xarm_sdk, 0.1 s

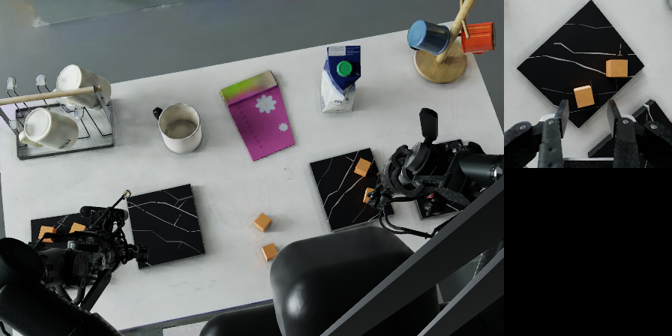R 376 -250 102, 23 12 -97, 79 -60 12, 46. L 339 307 75, 31 -14 -94, -30 -95 4, 46. Camera -71 105 1452, 37 -6 -93, -17 -98 0
right.set_servo_cartesian([376.1, -250.0, 102.1, 173.2, -13.3, 54.2])
right.set_gripper_position(445)
left.set_servo_cartesian([339.2, 306.8, 75.0, 177.3, -19.8, -16.3])
left.set_gripper_position(445)

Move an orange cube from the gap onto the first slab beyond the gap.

right.set_servo_cartesian([375.1, -251.0, 110.8, 173.8, -13.3, 51.7])
right.set_gripper_position(453)
left.set_servo_cartesian([339.5, 275.4, 73.2, 177.4, -21.4, -20.7])
left.set_gripper_position(449)
